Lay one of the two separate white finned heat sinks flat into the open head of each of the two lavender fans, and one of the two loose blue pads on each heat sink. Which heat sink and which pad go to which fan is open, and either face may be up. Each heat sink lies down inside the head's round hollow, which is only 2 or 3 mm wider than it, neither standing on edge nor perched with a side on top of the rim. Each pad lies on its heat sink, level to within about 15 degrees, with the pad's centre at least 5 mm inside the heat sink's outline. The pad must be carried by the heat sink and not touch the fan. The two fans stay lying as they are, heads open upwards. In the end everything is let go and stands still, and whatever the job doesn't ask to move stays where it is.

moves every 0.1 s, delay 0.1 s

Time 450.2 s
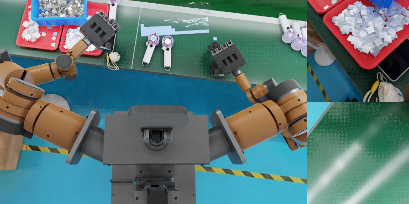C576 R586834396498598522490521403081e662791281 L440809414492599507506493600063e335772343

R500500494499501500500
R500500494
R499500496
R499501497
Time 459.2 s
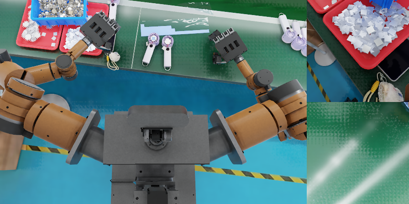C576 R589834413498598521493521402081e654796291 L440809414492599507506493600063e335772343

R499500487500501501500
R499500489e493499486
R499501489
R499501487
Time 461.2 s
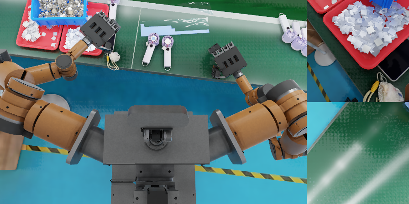C576 R588834394498598521490521403081e645792269 L440809414492599507506493600063e335772343

R500500496
R500500497
R500500497
R500500497
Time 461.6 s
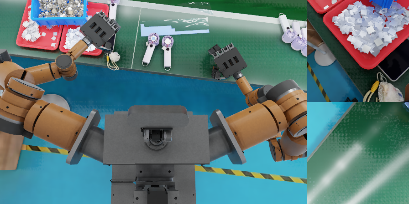C576 R588834392498598521490521403081e644791268 L440809414492599507506493600063e335772343

R500501497
R500501498500501501500
R500500498
R500500498e507498500
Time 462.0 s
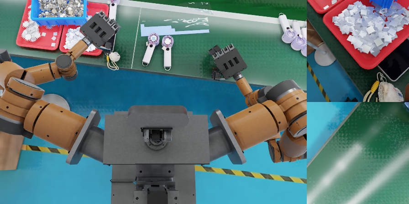C576 R588834391498598521489521403081e643791267 L440809414492599507506493600063e335772343

R500500498e508498500
R499500497
R500500497
R500500497
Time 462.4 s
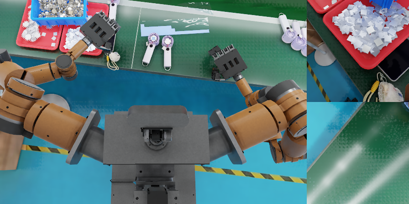C576 R587834390498598521489521403081e645790266 L440809414492599507506493600063e335772343

R500500498
R500500498
hold
hold
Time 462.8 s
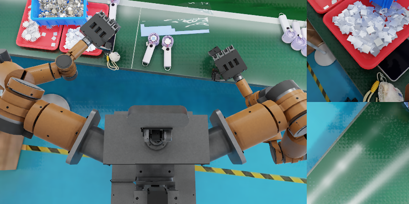C576 R587834389498598521489521403081e644790265 L440809414492599507506493600063e335772343

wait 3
R500500497
R499500495
R499500493
R499500491
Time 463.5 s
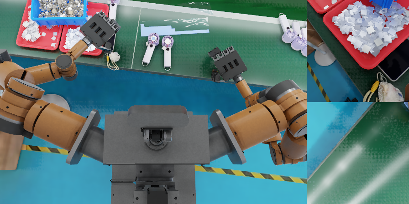C576 R587833388498598521489521403081e644789264 L440809414492599507506493600063e335772343

R499501491
R499501491
R499500491
R499500491
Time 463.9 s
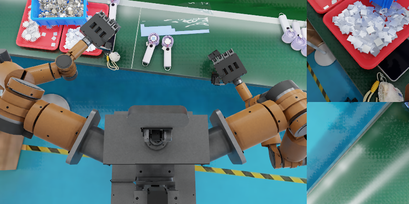C576 R587833384498598521489521403081e642787260 L440809414492599507506493600063e335772343

R499500492e504495494
R499500493e507496496
R499501495
R500501497
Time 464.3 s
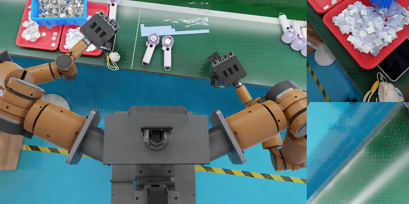C576 R586833381498598521489521403081e642785258 L440809414492599507506493600063e335772343

hold
hold
R500499502
R501497504
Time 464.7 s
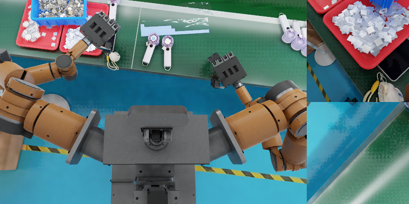C576 R586833381497598521489520403081e642785258 L440809414492599507506493600063e335772343

R501496503
R500496502
R500494500e513499503
R500492499e514498502
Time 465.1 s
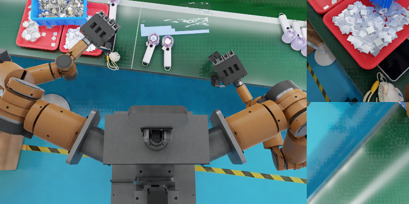C576 R587831382498598521489521403081e644785258 L440809414492599507506493600063e335772343

R499496495500500499472
R499499493501500499472
R499499492
R500500493
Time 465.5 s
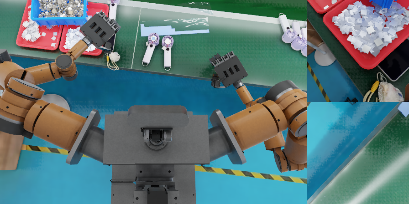C576 R586830379498598522489522403053e646784257 L440809414492599507506493600063e335772343

R499500494
R499500494
R500500495
R500500496501500500500
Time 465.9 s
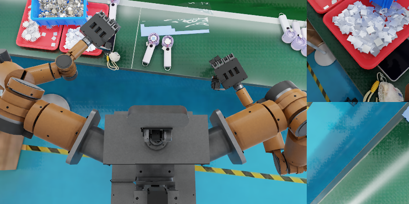C576 R586830376498598522489521403053e644782254 L440809414492599507506493600063e335772343

R500500496502500500485
R500500496502501500485e502497498
R500500497502501500500e505498499
R499500496501499500500
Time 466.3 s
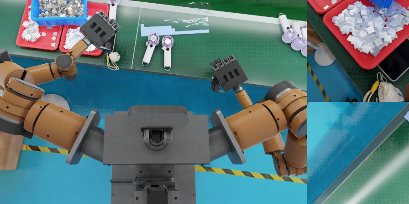C576 R586830375499597525489525404038e642780252 L440809414492599507506493600063e335772343

R501500497502500500500
R501500498
R500500498501500500500
R500500498
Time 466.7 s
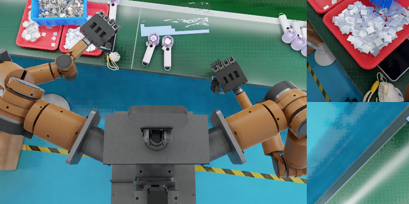C576 R586829374499596528489528405038e642780251 L440809414492599507506493600063e335772343

R500500498501500500500e506499500
R500500498502500500500e507499500
R500500497
R500500497501500500500
